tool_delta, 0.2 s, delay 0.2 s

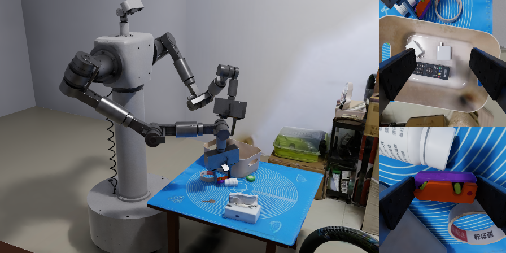R 164 910 1727, 7 98 18, -93 13 -35, 67. L 191 723 1890, -14 97 -22, -84 1 55, 63. Camera 931, 0 34 94, 100 0 0

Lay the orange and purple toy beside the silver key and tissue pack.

R499501492500500500459 L500502502499500500499
